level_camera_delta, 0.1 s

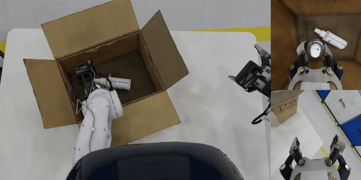R 317 829 321, -50 41 76, 57 -51 65, 107. L -132 1017 277, -17 88 45, 93 0 36, 49. Camera 1089, 0 96 27, 100 0 0

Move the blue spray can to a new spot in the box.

R500500500 L501497501500500500485
